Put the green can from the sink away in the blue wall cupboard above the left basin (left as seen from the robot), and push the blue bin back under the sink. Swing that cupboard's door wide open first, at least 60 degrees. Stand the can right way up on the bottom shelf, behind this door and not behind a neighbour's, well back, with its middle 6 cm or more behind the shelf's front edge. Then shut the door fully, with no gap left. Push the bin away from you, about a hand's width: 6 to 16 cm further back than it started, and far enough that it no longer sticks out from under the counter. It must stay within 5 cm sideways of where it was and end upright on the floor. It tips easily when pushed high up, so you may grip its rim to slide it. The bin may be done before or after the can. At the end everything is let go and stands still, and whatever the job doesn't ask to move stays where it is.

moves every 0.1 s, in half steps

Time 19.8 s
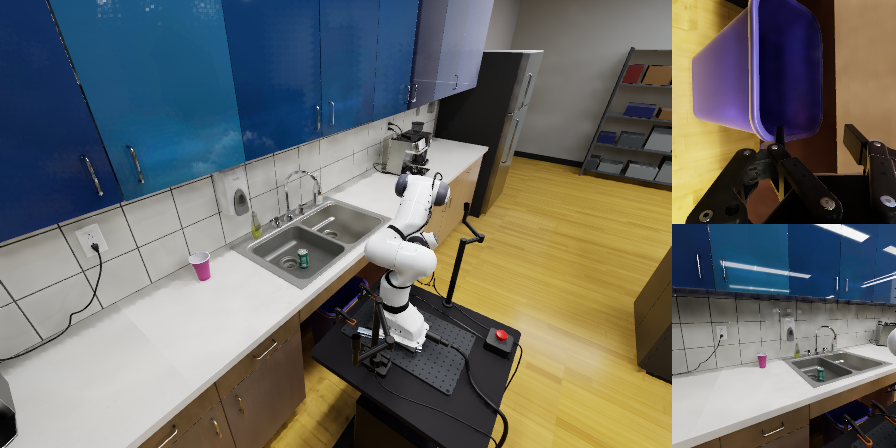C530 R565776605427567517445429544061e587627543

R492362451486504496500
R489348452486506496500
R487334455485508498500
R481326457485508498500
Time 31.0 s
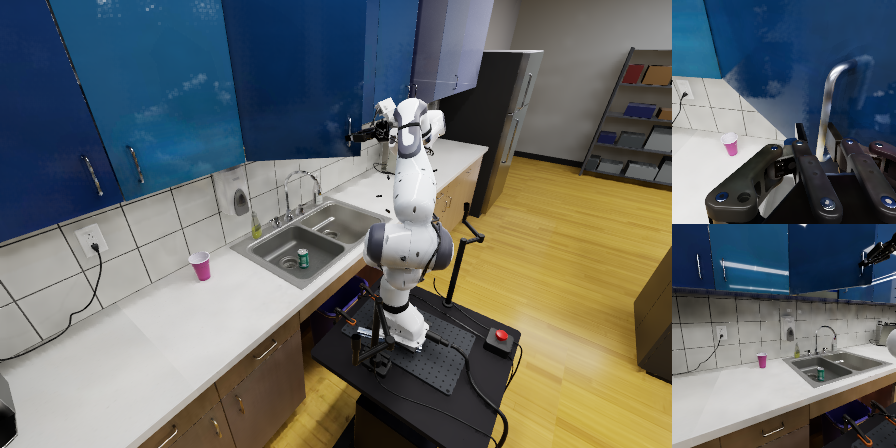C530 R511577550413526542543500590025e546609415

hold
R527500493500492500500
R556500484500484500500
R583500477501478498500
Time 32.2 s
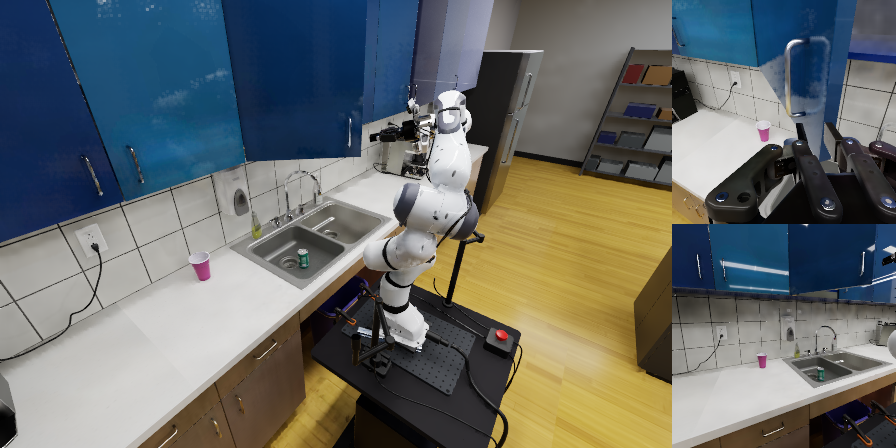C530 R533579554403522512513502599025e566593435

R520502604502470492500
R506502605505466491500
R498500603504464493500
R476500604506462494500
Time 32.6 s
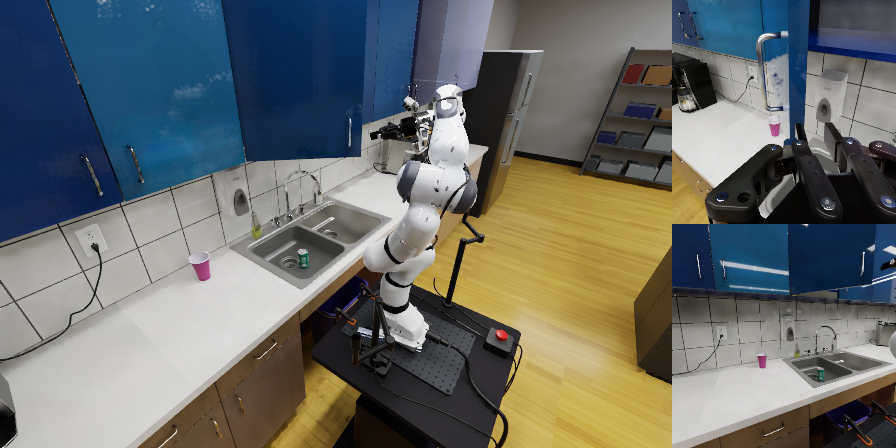C530 R534580563403524499500502600025e570585452

R457502605505460496500
R442504603505460496500
R426506579506462494500
R416506557506462494500
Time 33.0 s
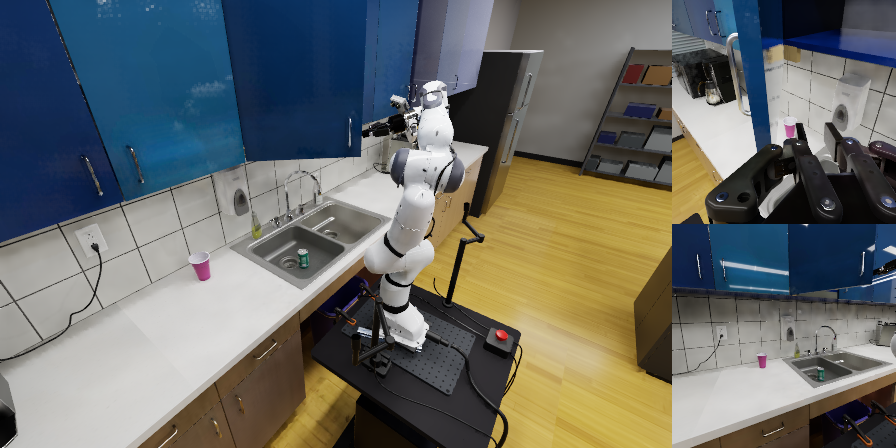C530 R526581574405523481481502598025e568582474

R410506535507464495500
R435500524506474497500
R435498508506478497500
R433496496507480500500
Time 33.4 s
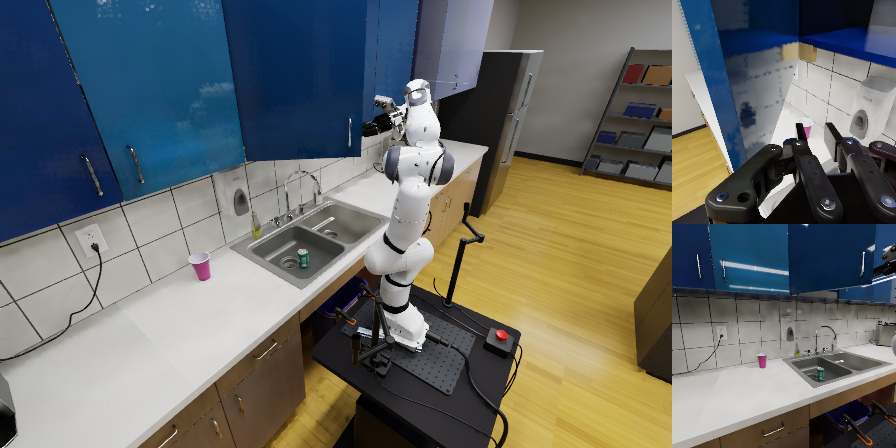C530 R514583576409525466465503594025e564582485

R420496483507480500500
R431496487506482501500
R427498483506484501500
R424500479506486501500
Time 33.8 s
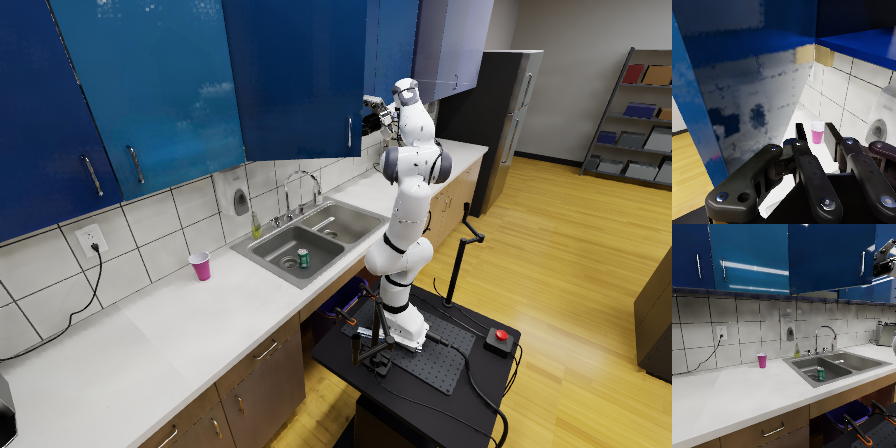C530 R504583571413526457456503590025e563581486

R416500474505486503500
R426500480505490503500
R426502473505494503500
R426502464
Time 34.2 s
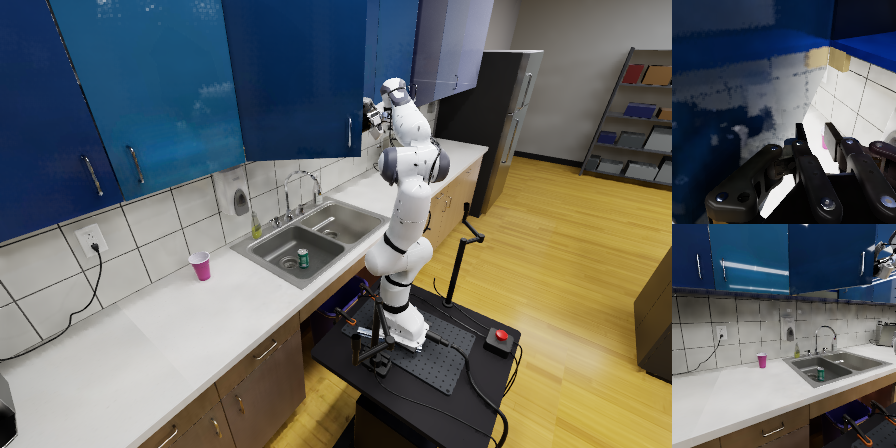C530 R493583566417527451449502586025e561581485

R422504452
R435502457
R443504443501504503540
R449504433501506503540
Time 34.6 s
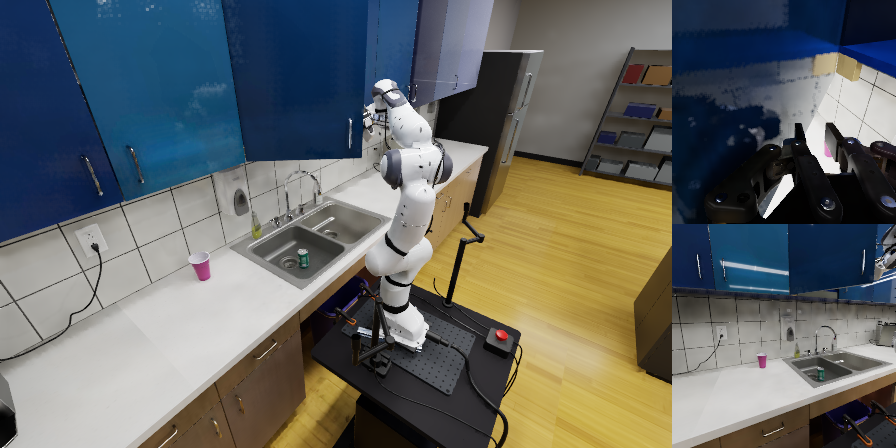C530 R484583559418527450448500586031e562581479

R448508423499508502540
R456506433499508502540
R462506422500510500540
R468506416500510500532
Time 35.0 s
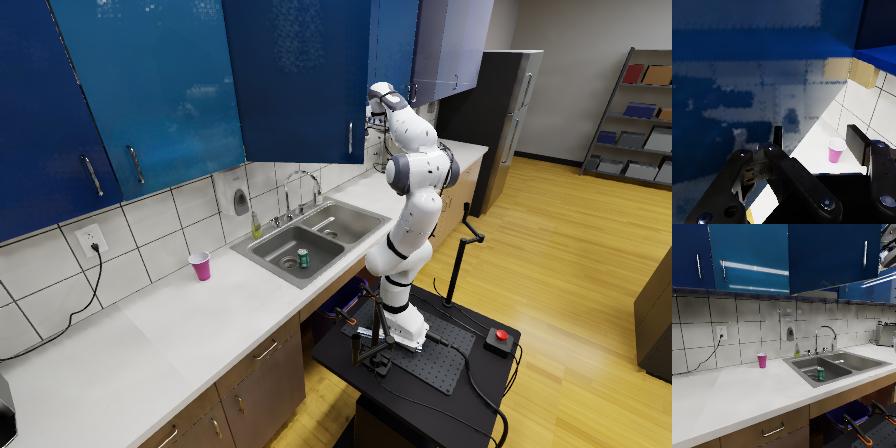C530 R479583550417526451449500586065e564581471

R469506407500512500523
R476506423500512500513
R479506418499512502500
R479506418499514502500
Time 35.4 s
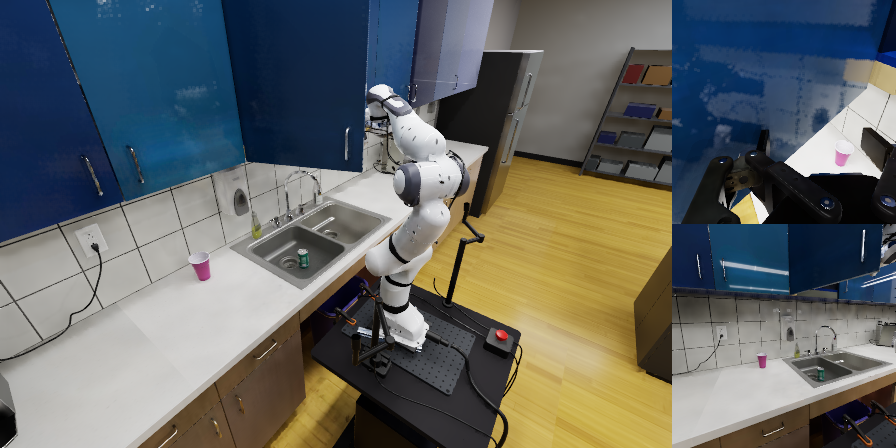C530 R476584538416527452451500587088e568583459

R478506415499514502500
R480506428499514502500
R481506433499514502500
R483506446499514502500
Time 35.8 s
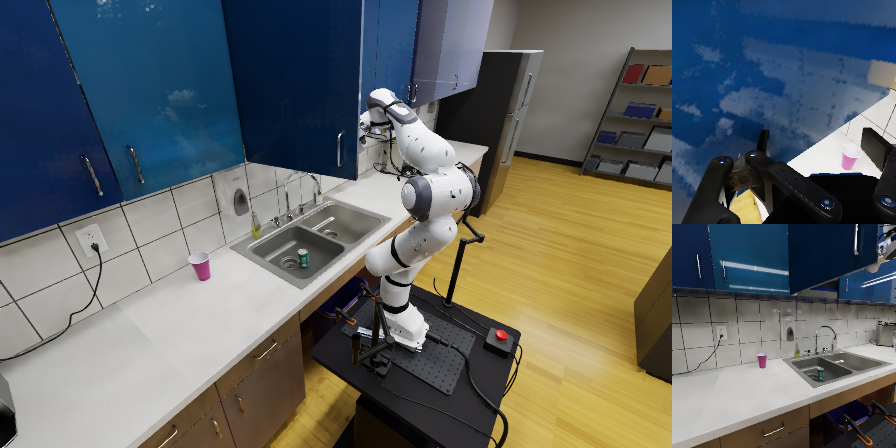C530 R474584525415527455453500588088e572588447

R483506458499514502500
R484504468499512502500
R485504478499512502500
R488502486499512502500
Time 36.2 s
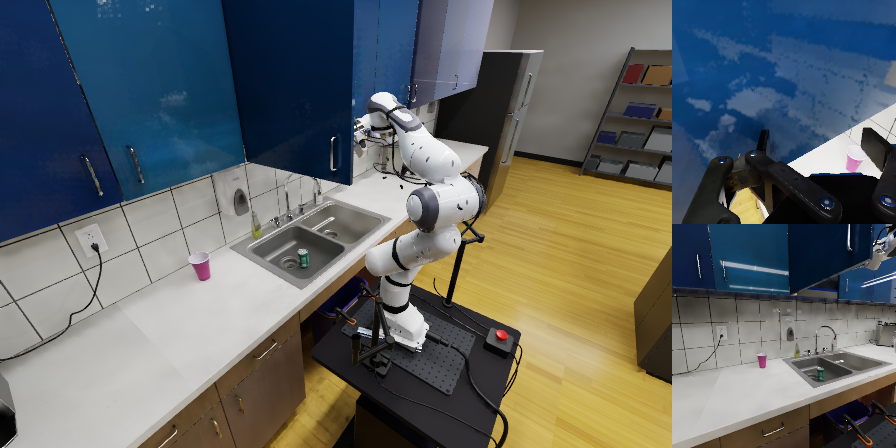C530 R473585517414527456455500589088e575592439

R486502492499512502500
R487500495499510502500
R487500495499510502500
R487500495499510502500
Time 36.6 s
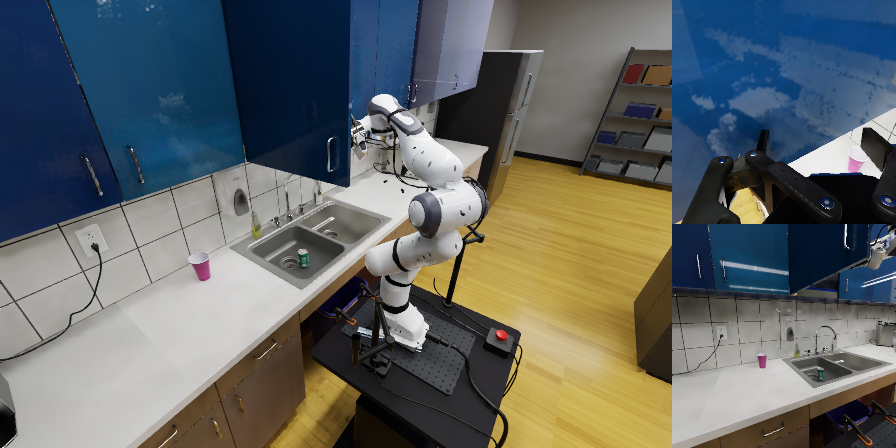C530 R473585514414526457455500589088e576594436

R487500499500510500500
R488500505500510500500
R488498509500510500500
R488498512499510502500
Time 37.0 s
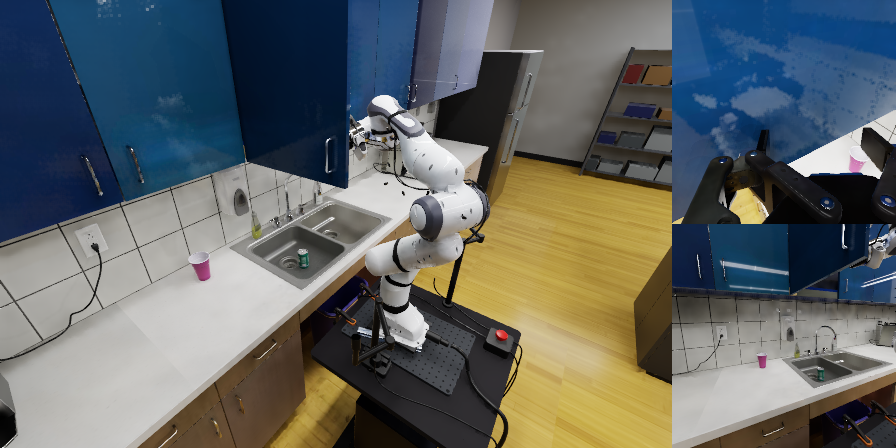C530 R473585512414527457456500590088e576595434

R489498515499508502500
R489498515499508502500
R490498513500506500500
R493498508
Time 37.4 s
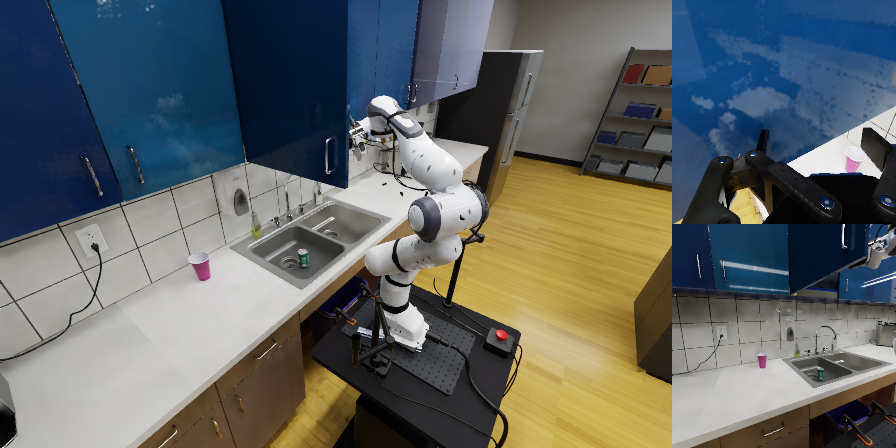C530 R471585513412526460458500591088e575595433

R497498505
hold
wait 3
R498502508e500496504
R488514532501504498500e491488516
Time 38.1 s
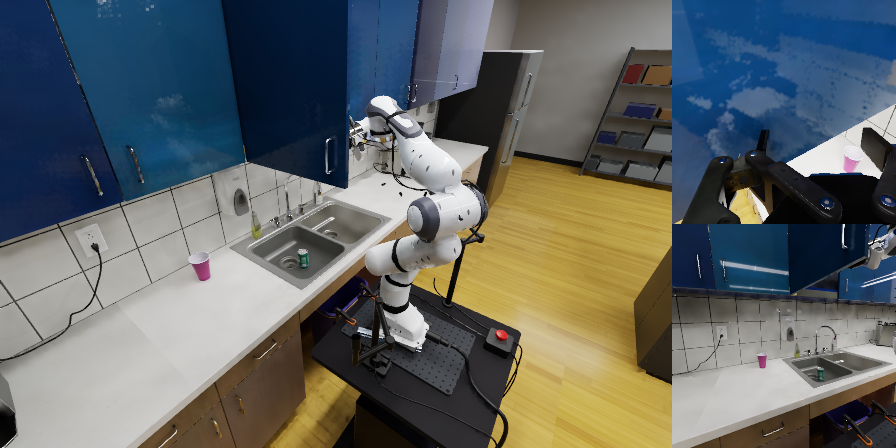C530 R471585514412526461460500592088e574595434

R475536571499510497500e479474536
R458566615501514494500e465456563
R445602658501516491500e449442595
R437638690504518489500e435432627
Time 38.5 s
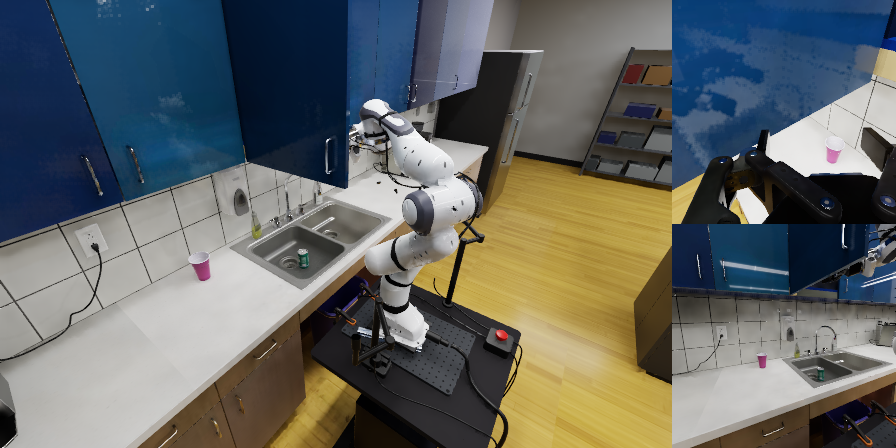C530 R467591526409527469468502595088e571592437

R436676715506518485500e425430655
R453636660505510487500e441446625
R457656665506508485500e437454644
R462682675508510482500e433464662
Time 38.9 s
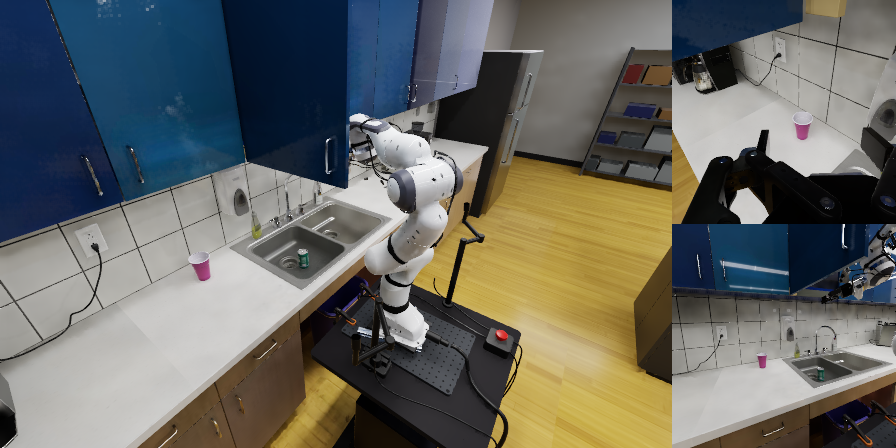C530 R460617556408535481481504598088e562584457

R467732694511512477500e426474689
R474684643509504480500e444484655
R478714636509500477500e443498673
R488738632510500476500e444514683
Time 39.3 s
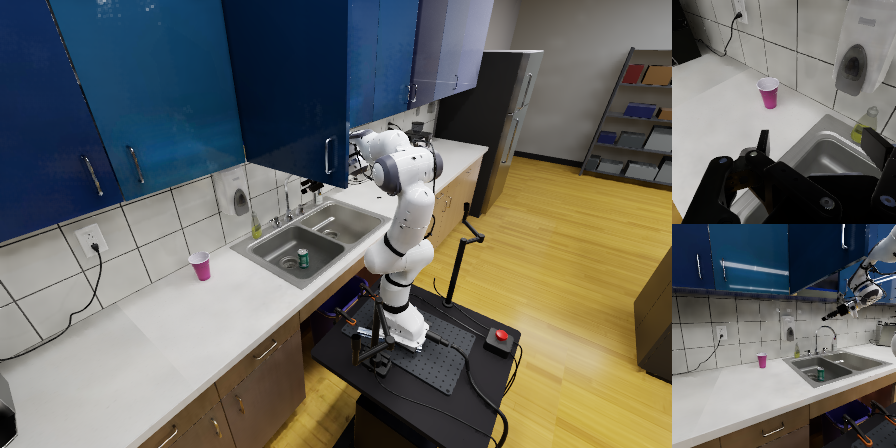C530 R458644576410543489489504599088e554581476

R492686597509498480500e456516641
R497720589509494477500e455532657
R503744578510492476500e456548666
R511776569510492471500e457564676
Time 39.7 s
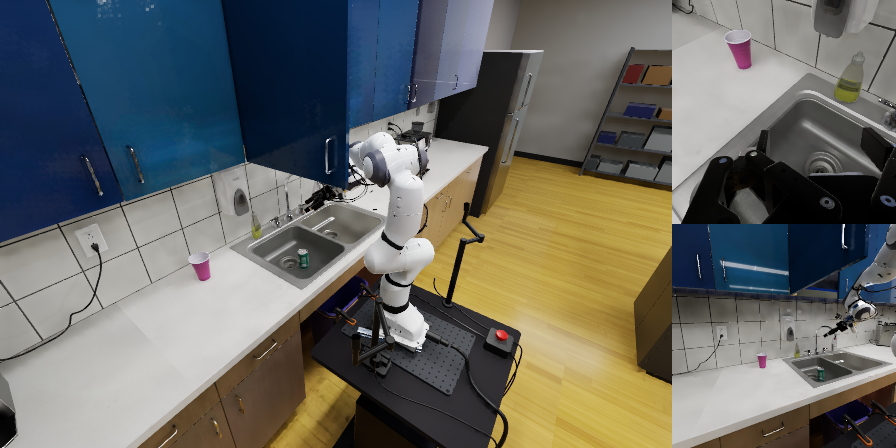C530 R460680592417555494495502600088e548584498

R506710545508490479500e469556640
R509710533507488481500e473566637
R512700523507486483500e478572629
R516702512508486482500e480578621
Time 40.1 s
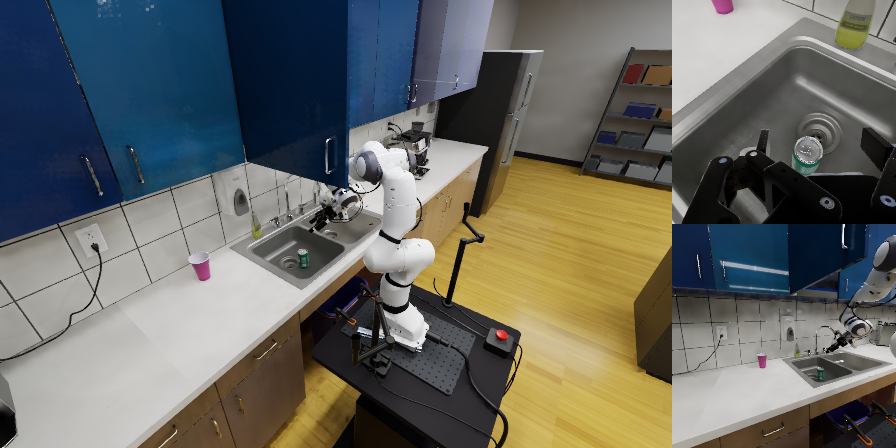C530 R464712597423564495495502600088e544592516

R514692499506484482500e484580611
R509660493505484487500e487572594
R501612494505484491500e490556568
R494564499505486496500e494536543
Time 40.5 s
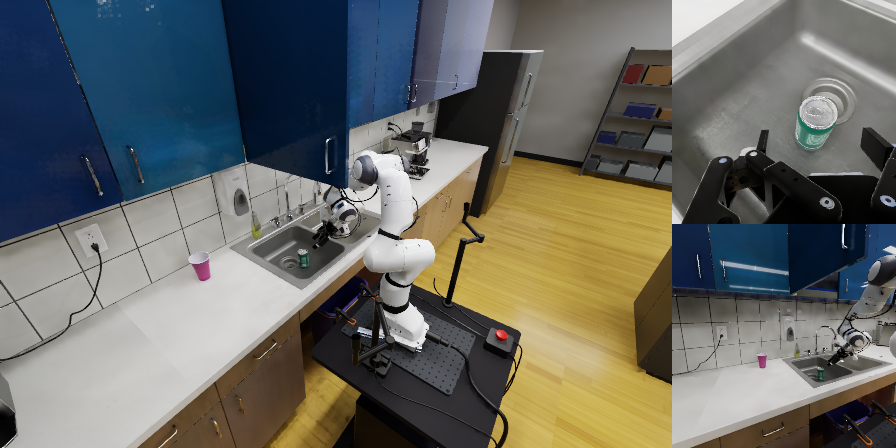C530 R467734596428569493493503600088e543601528

R490530501505488499500
R490512501507488500500
R492508498507488500500
R492510493505488499500
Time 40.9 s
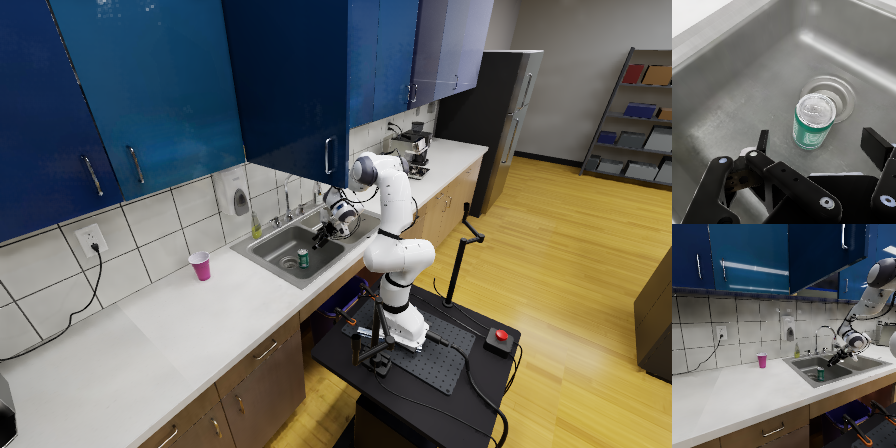C530 R467735597428569493493503600088e542602530

R493512491505488499500
R495512493505490499500
R496510495503492499500
R498508499
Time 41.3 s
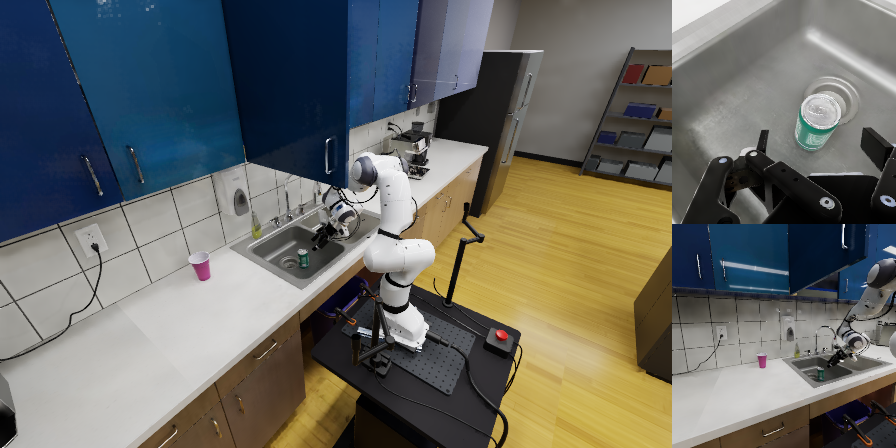C530 R466736596429570491488500599088e542603530

R499504502
hold
hold
hold
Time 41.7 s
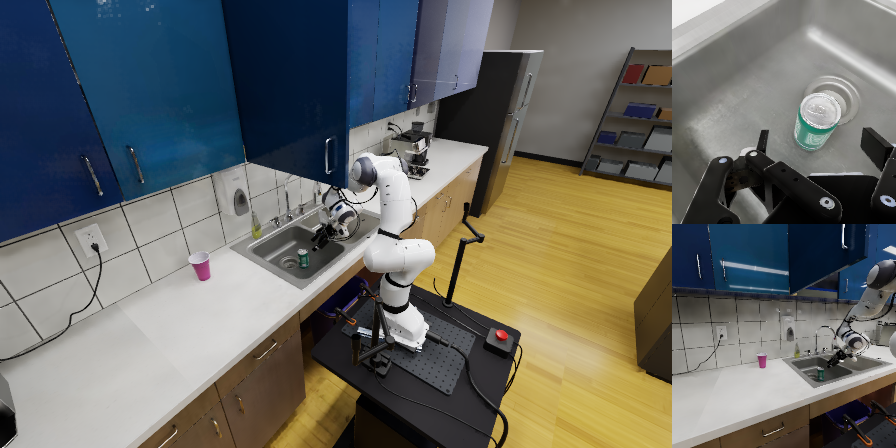C530 R466737596429570491487500599088e542604532

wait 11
R483522502
R464544507
R447568511
R446566513
R443572518
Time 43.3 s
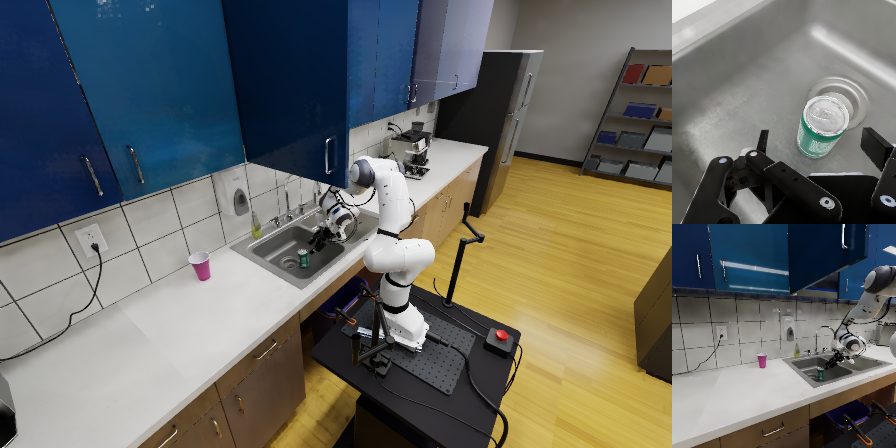C530 R462742595429569489486502599088e540607534

R448566521
R452560523505504499500
R456552523505506499500
R460546521504504500500
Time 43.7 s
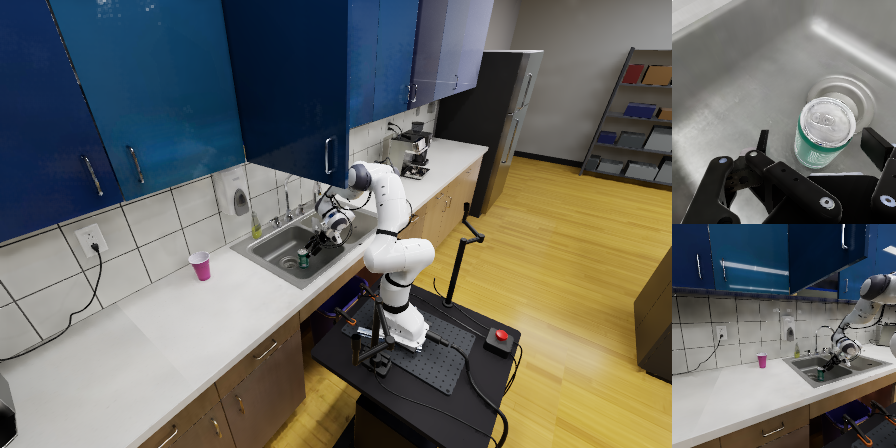C530 R456750596429569488486503599088e537614539

R467538517504504500500
R472534516505504499500
R475532515505504499500
R476526514505504499500
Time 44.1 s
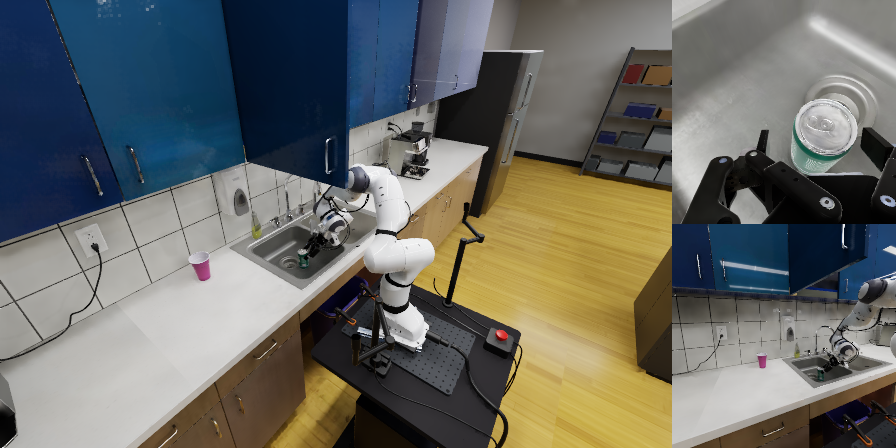C530 R454753597429569488486503599088e536618541

R477526512505504499500
R477526512505504499500
R478524510505504499500
R481520509505504499488
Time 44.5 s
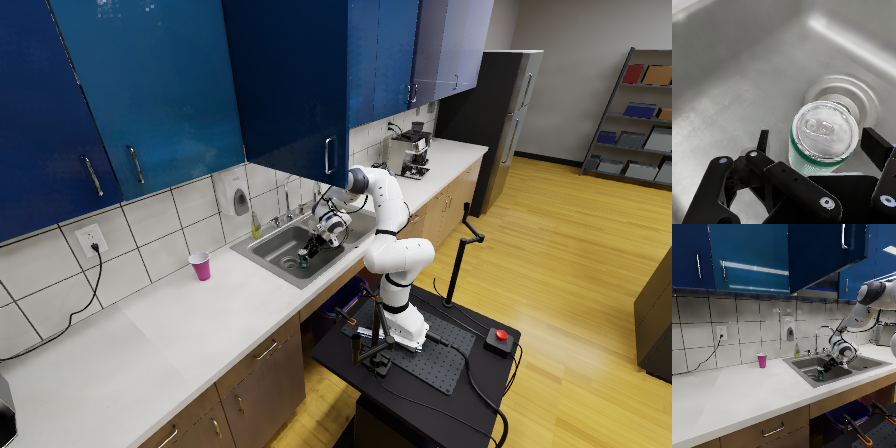C530 R452755598429569488486503599087e535619542

R485518510505504499488
R488514509505504499490
R489512507505504499500
R490512506
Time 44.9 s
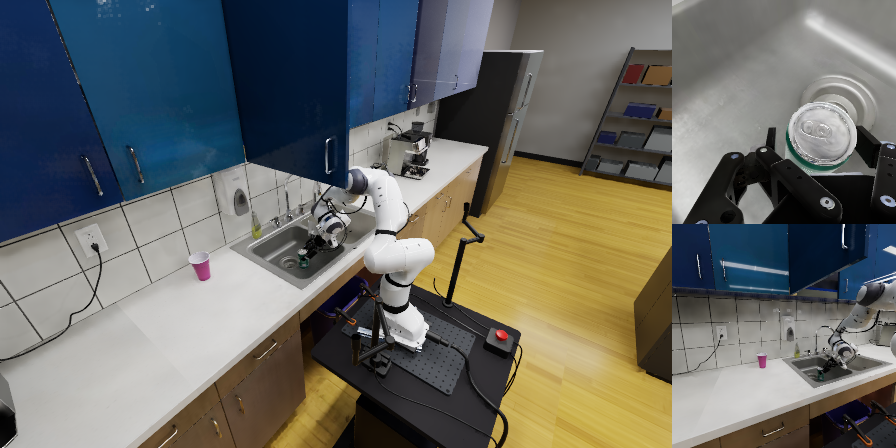C530 R451756599429569490487501599075e534620543

R492508502
R496506502
hold
hold
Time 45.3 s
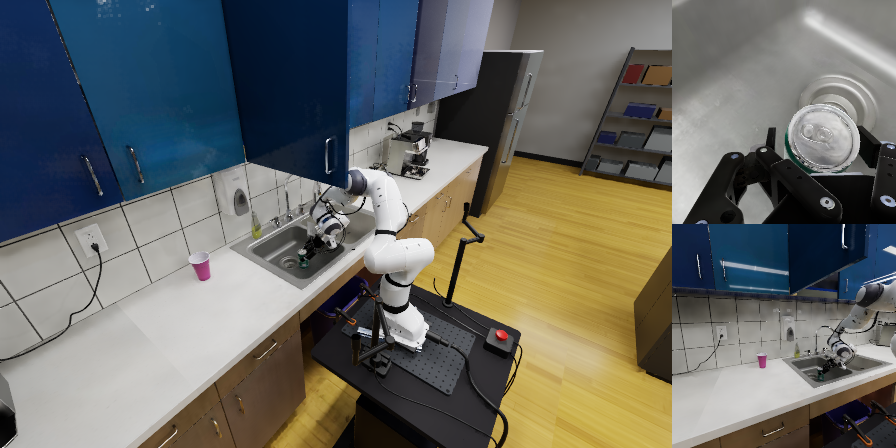C530 R450757599429570491488500599075e533621543

hold
R503496499500500500460
R503498499500500500460
R503498499500500500460
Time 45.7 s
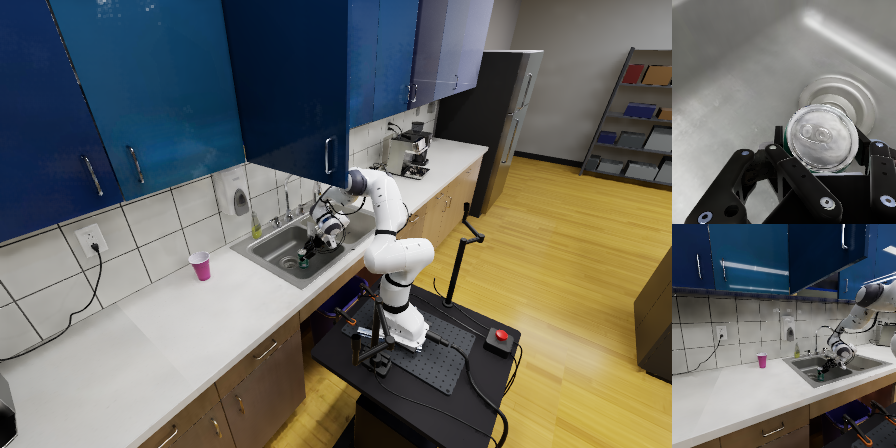C530 R450757599429570491488500599061e533621543

R503498499500500500460
R503498499499500502460
R503498499499500502460
R503498499499500502460
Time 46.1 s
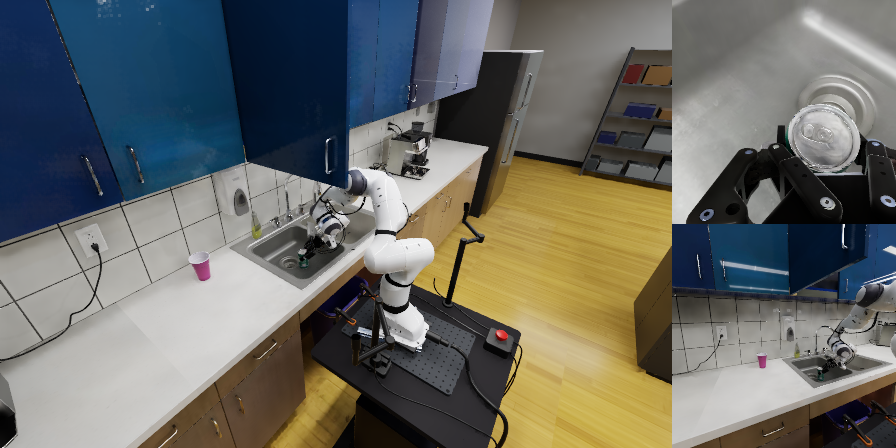C530 R450757599429570491488500599059e533621543

hold
R502498497
R502498497
R502498497
R500498496
R500498496
R499498495
R499498495
R499498495
R499498495
R498498496
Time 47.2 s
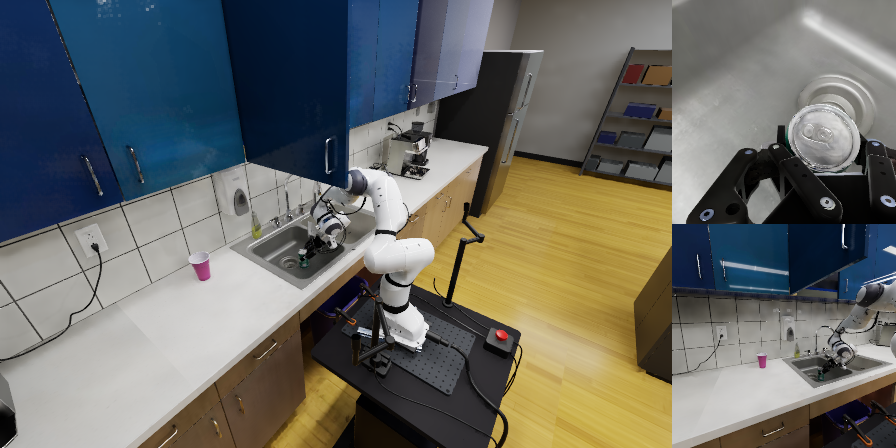C530 R451757599429569491488500599059e534621543

hold
R499450497
R500404500
R502358501
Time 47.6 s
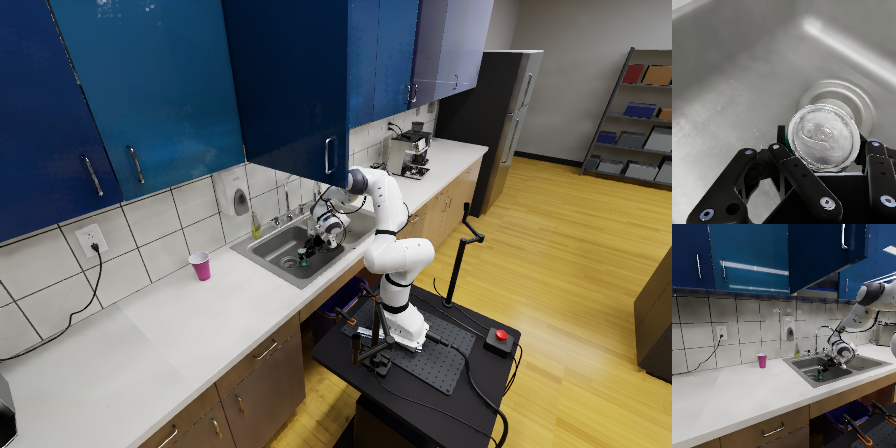C530 R450753599428568491487500599059e534619542

R507326500
R510360494
R519360488499504495490
R524362484497506494490
